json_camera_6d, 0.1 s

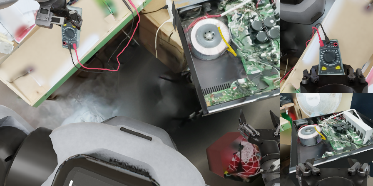R 360 56 862, 4 -71 70, 100 4 -1, 90. L -246 -234 982, 0 15 99, -98 -19 3, 63. Camera 1002, 0 -15 -99
{"right": {"position": [0.360, 0.056, 0.862], "rotation": [0.020, -0.704, -0.710, 0.999, 0.040, -0.012], "gripper": 0.090}, "left": {"position": [-0.246, -0.234, 0.982], "rotation": [-0.192, 0.970, -0.150, -0.981, -0.189, 0.029], "gripper": 0.063}}

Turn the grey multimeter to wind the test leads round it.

{"right": {"position": [0.360, 0.056, 0.862], "rotation": [0.020, -0.704, -0.710, 0.999, 0.040, -0.012], "gripper": 0.090}, "left": {"position": [-0.246, -0.231, 0.981], "rotation": [-0.497, 0.858, -0.130, -0.867, -0.492, 0.076], "gripper": 0.052}}
